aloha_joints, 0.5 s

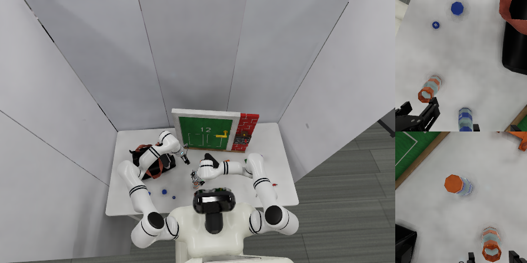R joints 75 113 -133 -84 -124 -84 -42, 281 60 138, 14 16 -98, -73 -65 -22, 52. L joints -62 -86 116 76 106 87 14, 393 112 202, 9 -19 -98, 90 44 0, 45. Camera -85 50 1371, 49 -1 -87, -6 -100 -2
[-1.075, -1.494, 2.030, 1.333, 1.842, 1.511, 0.242, 0.76, 1.311, 1.964, -2.314, -1.460, -2.159, -1.470, -0.734, 0.87]

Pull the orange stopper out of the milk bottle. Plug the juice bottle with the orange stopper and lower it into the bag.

[-1.075, -1.494, 2.030, 1.333, 1.842, 1.511, 0.242, 0.74, 1.008, 1.773, -2.041, -1.653, -2.149, -1.523, -0.171, 0.94]
